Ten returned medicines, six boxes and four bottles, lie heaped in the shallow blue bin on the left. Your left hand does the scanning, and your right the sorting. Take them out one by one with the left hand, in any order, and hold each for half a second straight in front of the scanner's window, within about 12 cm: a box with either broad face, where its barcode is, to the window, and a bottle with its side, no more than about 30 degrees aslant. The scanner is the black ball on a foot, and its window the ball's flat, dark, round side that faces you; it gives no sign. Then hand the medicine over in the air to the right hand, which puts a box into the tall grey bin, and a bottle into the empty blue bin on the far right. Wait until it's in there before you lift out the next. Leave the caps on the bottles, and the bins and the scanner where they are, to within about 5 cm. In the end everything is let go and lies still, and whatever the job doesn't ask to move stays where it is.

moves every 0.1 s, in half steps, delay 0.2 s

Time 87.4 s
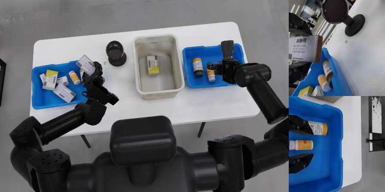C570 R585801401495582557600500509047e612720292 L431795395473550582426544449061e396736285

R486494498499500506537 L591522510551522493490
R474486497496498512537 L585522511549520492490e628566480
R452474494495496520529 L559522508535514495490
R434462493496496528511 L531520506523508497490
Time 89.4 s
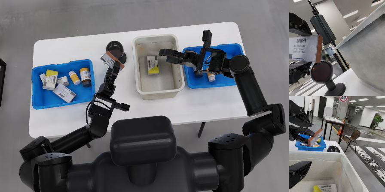C570 R512762392412534533540591513084e598731300 L462778392528500596455589513061e398745272

R403496485491492541500 L562432474494542453490
R411500486491492537500 L561440480496540453490
R435500491493496525500 L546460488496530465490
R454502494494496517500 L531474494497520477490
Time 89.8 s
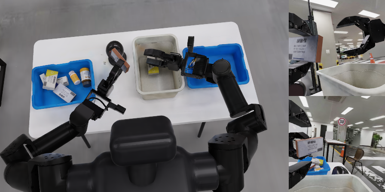C570 R493758390404507527510599509084e586738303 L474763385554490583495599515061e389737271

R478502499497498508500 L518484498500510488490
R490504499 L506492501
R496500497
R496500497
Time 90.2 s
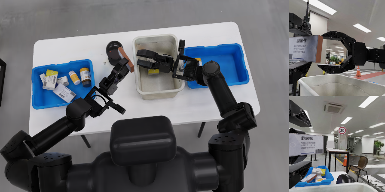C570 R485758389403498525499600505084e580740306 L479759384562483576511599514061e389736273

hold
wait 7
R481500506
R464500511502498498500
R437496516
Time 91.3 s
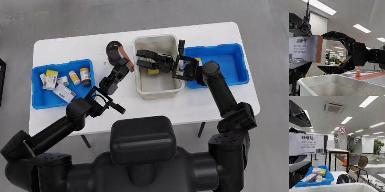C570 R484759389403498525499600505084e579740306 L480758384562482576511598514061e389736273

R424492522
R433496515
R456498512
R483500508500500498460
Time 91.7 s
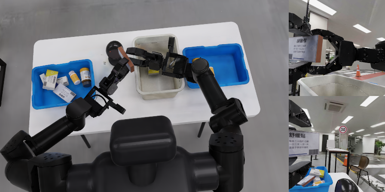C570 R472758392403498524500600506084e572740310 L480758384562482576511598514061e389736273

R494498503500498500460
R500498502500498500460
R500500500500500500460
R500500500500500500460
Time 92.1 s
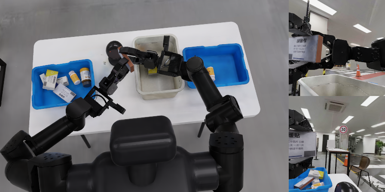C570 R468758393403498523500600506062e568739312 L479758384562483576511598514061e389736273

R502502500500500500460
hold
hold
hold
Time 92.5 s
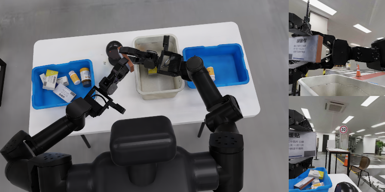C570 R468758393403498523500600506062e568739312 L479758384562483576511598514061e389736273

hold
L502500498500500500518
L502500498500500500518
L502500500500500500516
L498504502500500500507
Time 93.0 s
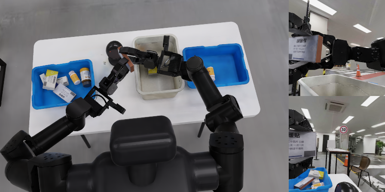C570 R468758393403498523500600506062e568739312 L480758384562482576511598514067e389736273

L496504501
L496506503
L496504503
L496504503
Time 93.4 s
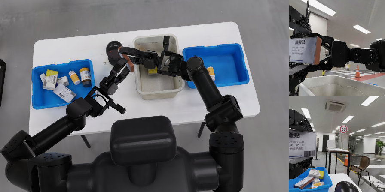C570 R468758393403499523500600506062e568739312 L480758383563482576512598514078e389736273

L487508490
L478510481
R507502507502504488490 L459520460496498503500
R517508512505506478490 L444524448496498503500
R537512523513510463490 L423540460484496514500
R548522531517514450490 L412554476471494524500
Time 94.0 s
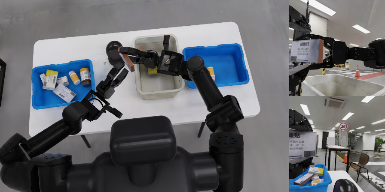C570 R469759394403504524506600507062e570739312 L475759378563482576511598514078e385733269

R554516535519516446490 L407554490468494530500
R552518533519516444490 L410556494466494532500
R554518535520516442490 L407556502464494532500
R552518535520514442490 L407550502466494532500
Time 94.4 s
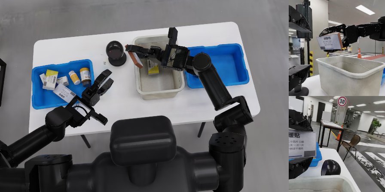C570 R479765401414536536543589515062e577738310 L458770373561509579493600494078e375722263

R550516535519514444490 L405552504466494532500
R550518535519514444490 L405552502466494532500
R548520533520514442490 L400552505466492532500
R548520533518514442490 L400552505465492534500
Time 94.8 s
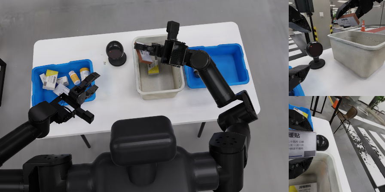C570 R492770409441562552578560518062e579735311 L441782372553543574472590468078e370711261

R542534534517514444490 L400550505465494534500
R543552538518514442490 L400550505468492532500
R528592530512510455490 L400550507468492532500
R515620526508506471490 L405552504466492532500
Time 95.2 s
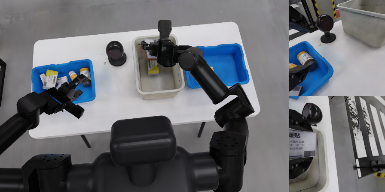C570 R504776417478572566597519512062e575734315 L422793371536571560454570445078e369708263

R504644515502504486490 L400552505466492532500e521532539
R495648507 L403552503466492532500e526536546
R496634499 L406548506468492528500
R500618498 L415542505470492526500
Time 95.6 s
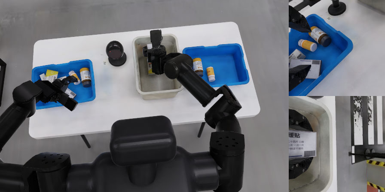C570 R507799423493570572600501509062e566736316 L403805371515590540443541429078e372712270

R501582496 L433532503479494521500
R501556494 L453522502486496514500
R498524498500500498514 L472512498493496507500
R496510497498500498512 L486504500
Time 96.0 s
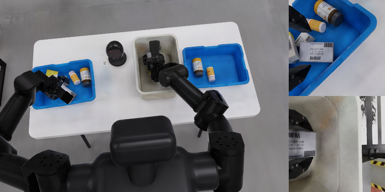C570 R507819423494570571600501508062e557739315 L389812371498597523441518421078e378717280

R496500499500500500511 L492502499
R498500500500500500505 L492502497
L492502497
L494502497
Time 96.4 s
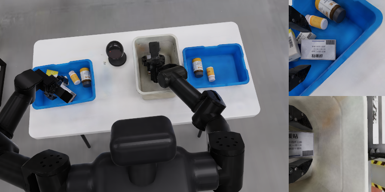C570 R506821423494571571600500508072e555739315 L388813372496598522441516421078e379717281

L494502497
L492502497
L492502497
L492502497
L492502497
L492502497
L494502497
L496500497
hold
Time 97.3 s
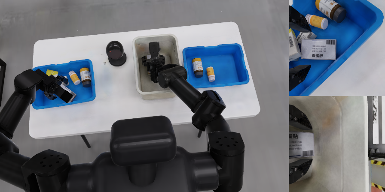C570 R506821423494571571600500508073e555739315 L387813372496598522441515421078e379717281

hold
hold
hold
R500482500 L499520504
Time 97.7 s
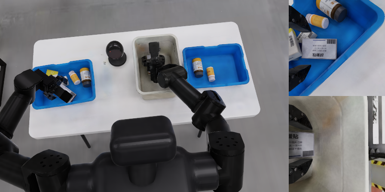C570 R506821423494571570600500508073e555739315 L387813371496598522442515420078e379718282

R500462500 L499538508
R502424500 L501550508500502502500
R502398498 L498550512
R501376496 L499542510
R501370494 L497532508
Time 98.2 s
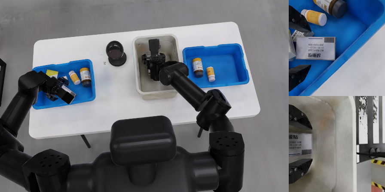C570 R507811422495572570600499508073e560738315 L387821373495597522441515420078e382720284

R503372494 L497516506500502500460
R505376495 L499504504500502500460
R504406497 L499478504500500500460
R504430501 L502460502500500500460
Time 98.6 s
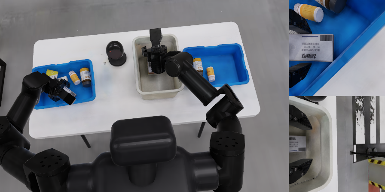C570 R508788419495572570600499508073e569735316 L386827374495598521441515421066e385722287

R502468500 L503418506502500500460
R501486504 L505388509502502500460
L508396513
L507422511
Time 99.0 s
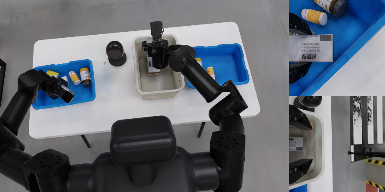C570 R508777419494571570600500508073e571733318 L386816373494598520441513420061e381719284

L505462505
L501484506
L501496504
L502496502
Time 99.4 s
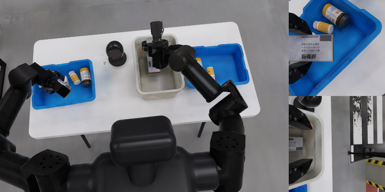C570 R508777419494571570600500508073e571733318 L387804374495598521440514421061e377714282

hold
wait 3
L519496511509496495490
L538494519517494490490
L575490528531494480490
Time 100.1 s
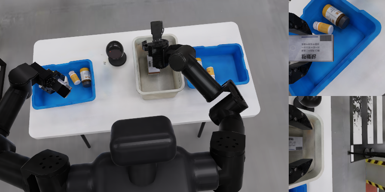C570 R508777419494571571600500508073e571733318 L387803375495597523441516421061e377714281

L600486535542490473490
L616486537546490472490
L624486537548490470490
L624488538550490470490
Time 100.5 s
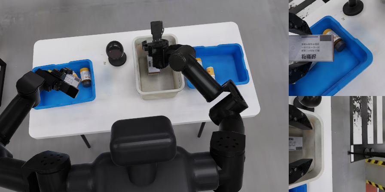C570 R508777419494571571600500508073e571733318 L402799383507588547451544425061e376717275

L626492537548490470490
L624502537546488470490
L620504538548488470490e578600492
L614516535546488470490e595600496
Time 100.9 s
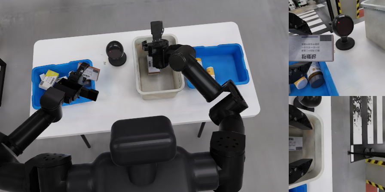C570 R508777419494571571600500508073e571733318 L426795393517562577470578445061e381727270

L604522534544486472490
L577522526533490480490
L556522515520494486490
R497496494497498506511 L519512511509496495490
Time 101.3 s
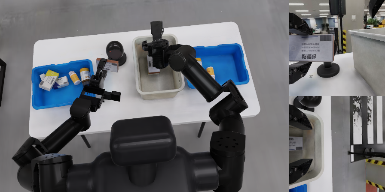C570 R508777419494571571600500508073e571733318 L449795401520528594492596474061e398745271

R494492487493496509511 L510506501
R493482477488496517509
R488476470485494522500
R489472464482492528500
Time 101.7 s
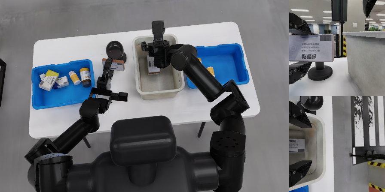C570 R507776417489573567599505511082e573732317 L454798403518521596497598479061e406749272

R484470455478490531500
R486468456477490533500
R485466458477490533500
R488470456475492533500 L503482494505508495490
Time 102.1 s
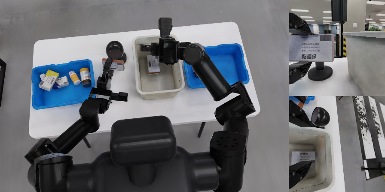C570 R503770408469578554595527515084e577732316 L454797403518521596496598479061e405749272

R486470456475492533500 L506462489508516489490
R488472456475490533500 L505428478515528480490
R488470456475490533500 L514400472520538470490
R488472456476492531500 L516398470522540469490
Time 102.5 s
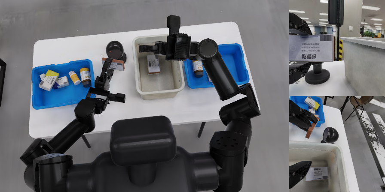C570 R498763398446575537584553515084e581731315 L455792401528515595501599484061e401747271

R486472456476490531500 L526398473525542467490
R486472454475490533500 L541416477523544467490
R487472458476492531500 L549430482522544469490
R487478460478492527500 L564444486522542471490
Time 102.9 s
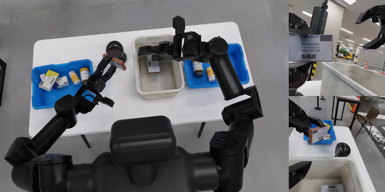C570 R495756388426565519567573510084e583730314 L461771394556490582522598497061e394740273

R489482464480492526500 L568454491520540470490
R491490473485494518500 L553470495515530478490
R494494483491496511500 L534480502510520487490
R497496490495498505500 L514492504503508494490
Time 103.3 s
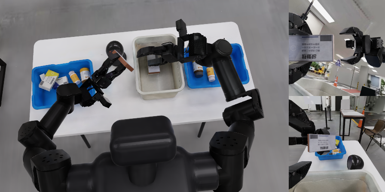C570 R492751380414551506551586503084e583731314 L475760390572464559543590502061e403739289

R499500496 L505496505
hold
hold
hold
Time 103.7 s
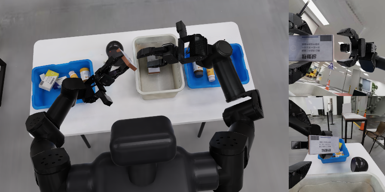C570 R491750379412548503548588501084e583731314 L478758390574460553547588502061e409738296

R486510502498498502500
R471520506496498503500
R447530505
R433536503
R439526500
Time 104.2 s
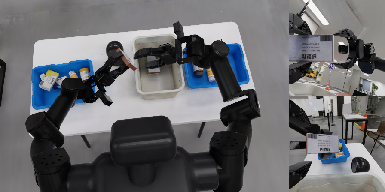C570 R488753379412547502547588499084e580732315 L478758390574460554547588502061e409738296

R458518498
R482508502500498500460
R492502499500498500460
R500498502500500500460
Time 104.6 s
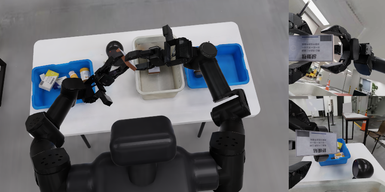C570 R478758380412547501547588499080e573734316 L478758390574459554547588502061e409738296

R498502500500500500460
R498502500500500500460
R500502500500500500460
hold
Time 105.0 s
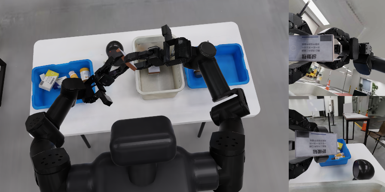C570 R477758380412547501547588500062e573733316 L478758390574460554547588502061e409738296

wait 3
L500500500500502500518
L500500500500502500518
L500500500502500500516
L502502500500500502507
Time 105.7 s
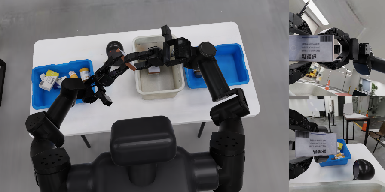C570 R477758379412547501547588500062e573733316 L477758390574459553547588501067e409738296

L504504501
hold
L498506500
L498506502
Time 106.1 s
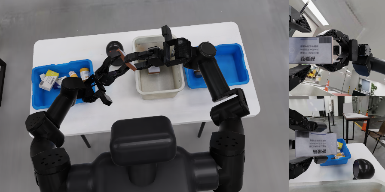C570 R477759380412547501547588500062e573734316 L478757390574459553547588502078e409738296

L481516487
L465524475
R509506509505502491490 L434550467494498515470
R520512517511504481490 L414564464490498527470
R540522532521508464490 L407572486484494546477
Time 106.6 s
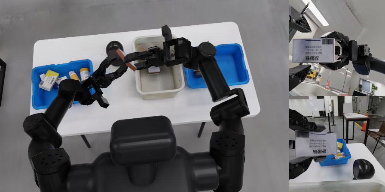C570 R478759380412548502548588500062e573733316 L472760387575460553546589502075e406737294

R553530541529510451490 L419570503478494558492
R557528546533510448490 L418558511478494560500
R557530546533510446490 L420560512478494560500
R559530546531512446490 L420556514480494560500
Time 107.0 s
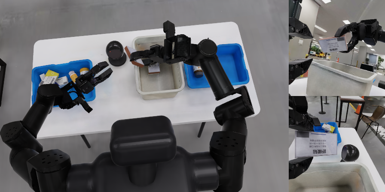C570 R487765387429569516571570508062e576732316 L454775385580495559514599490049e391731285

R557530546531510446490 L419554516480494560500
R557538546533510446490 L417554517478494560500
R557546546533510446490 L419556516478494560500
R543578538526508453490 L417556517480494560500
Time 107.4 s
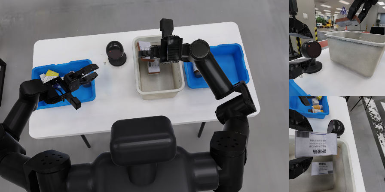C570 R500772398464584540593534513062e577731317 L437788388570539560471592473049e382723281

R530610530521506460490 L417558515480494562500
R512636514509504479490 L415556517478494562500
R496646499499500494490 L421554518478494560500
R498634498 L419554520480494558500
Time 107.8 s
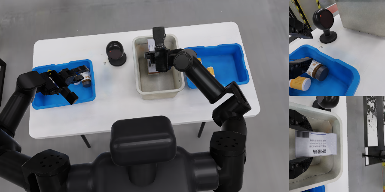C570 R509788408493581558600502510062e573734316 L419801390542574552437565458049e381718284

R499618494 L419554516480494558500
R501582494 L436542514484494544500
R501558492 L456528510490496531500
R500526498500500500514 L469514504494496517500
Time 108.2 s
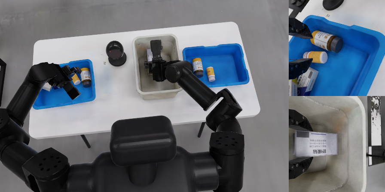C570 R508812408494582558600501510062e568738314 L404813393506591541419529448049e386719293

R499512496498500500512 L488504502497498506500
R500504498500500500511 L494500501
R500502500500500500505
hold
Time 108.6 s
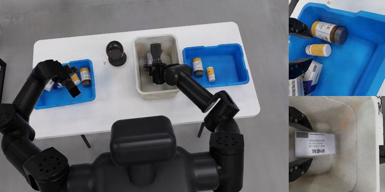C570 R508817408494582557600501509070e566739313 L400815394496593538418518446049e390719296

hold
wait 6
R500476498 L497516508
R500450498 L498532514
R504404503 L498544516
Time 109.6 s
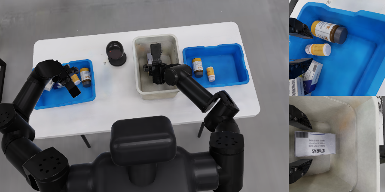C570 R508816407494582557600500509073e567739313 L399816394496593538418518446049e391719297

R506372503 L494548517
R505354505 L492540513
R506356501 L493532507
R506388501 L497516504500500500460
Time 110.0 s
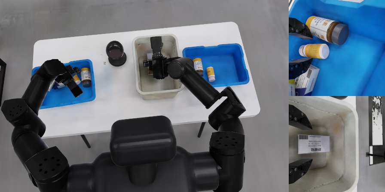C570 R509798406495583556600500509073e571736314 L399824398496592538418518446049e398721303

R505418505 L502508498500500500460
R506462501 L501482494500500500462
R503484504 L501462490500500500466
R504498501 L502418488500502500466
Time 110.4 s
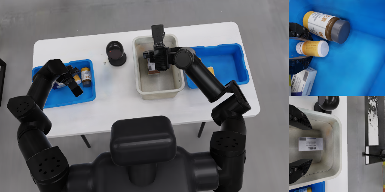C570 R509778406494582557600501510073e573733317 L399826399495592538418518446036e401721305

R504498501 L508386485500502498466
R504498501 L509394491
R504498501 L511418495
R504498501 L509460495
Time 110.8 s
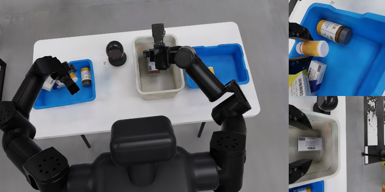C570 R509777406494582557600501510073e573732317 L398810395495593537418517445035e390717298

L502484500
hold
hold
hold
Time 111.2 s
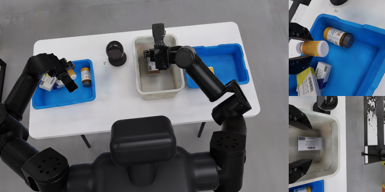C570 R510777406494582557600501509073e574732317 L399802395496592538418518446035e386715295

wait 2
L520494501509500505490
L540488501519500509490
L583480499536502515490
L605470498549502523490
L637472490554504521490
L636476492554502521490
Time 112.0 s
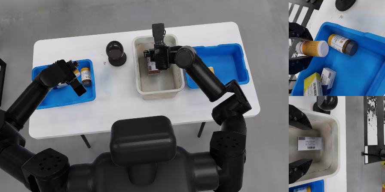C570 R510777406494582557600501509073e574732317 L407797397485582556417520448035e384719289

L636488494552502521490
L632496495551502523490
L619512500551500523490
L612522505549500523490
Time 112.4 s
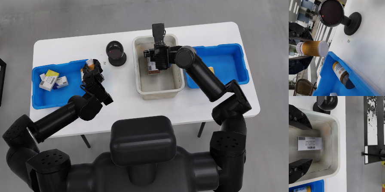C570 R510777406494582557600501509073e574732317 L433790398473548584412523458035e394734285

L580528504536498519490
L552522503524498515490e605540498
L520512503513498510490e553520495
Re505492505 L502510498
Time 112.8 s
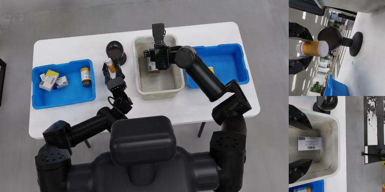C570 R510777406494582557600501509073e574732317 L453791400469515594409523466035e417748288

R495496495497500504525e508494503 L496500501
R489490491497500508525
R478480483496504518520
R473474476493506525508
